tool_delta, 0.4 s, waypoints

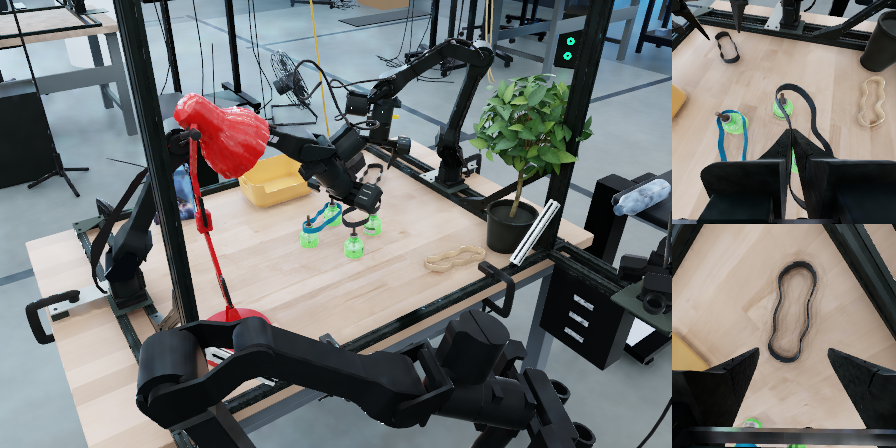R 107 719 1470, -11 99 8, 99 12 -12, 79. L 42 658 1141, 44 77 47, 75 -1 -66, 2. Camera 784, 0 53 85, 100 1 0

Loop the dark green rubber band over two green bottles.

R508498501497498506501 L506498505502501498498
